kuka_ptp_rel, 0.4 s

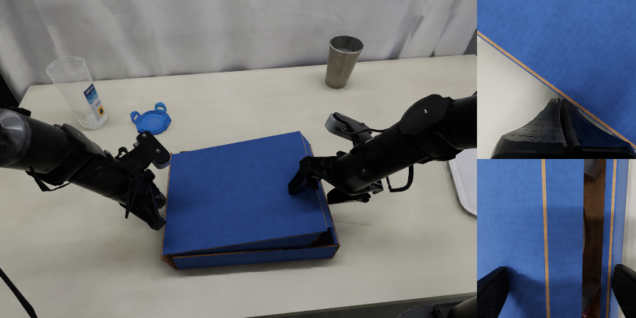R joints 21 87 -32 53 28 -20, 229 -116 93, 17 49 -85, -2 -86 -50, 83. L joints -13 96 -33 -53 21 92, 258 170 58, 21 -32 -92, -84 -54 0, 0. Camera -49 37 548, 63 -4 -78, -9 -100 -2

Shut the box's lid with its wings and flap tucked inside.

R: PTP_REL {A1 -0.06, A2 0.07, A3 -0.29, A4 -0.61, A5 0.29, A6 1.51}
R: GRIP(83.4)
